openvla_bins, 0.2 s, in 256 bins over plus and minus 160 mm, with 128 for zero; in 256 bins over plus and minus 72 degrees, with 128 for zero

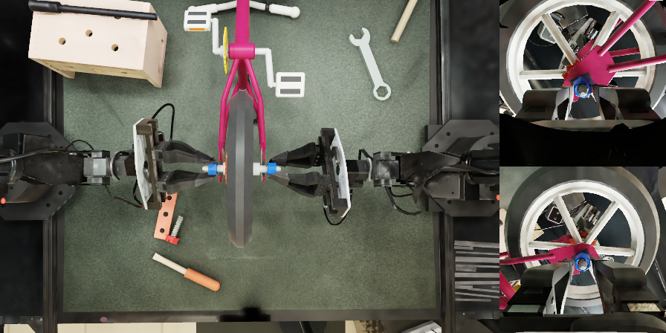R 43 4 524, -100 0 -1, 0 85 -52, 20. L -68 5 522, 100 0 0, 0 -91 -42, 19. Camera 704, 1 -1 -100

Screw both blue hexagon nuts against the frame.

128 129 128 73 128 127 40 128 127 128 181 128 128 34
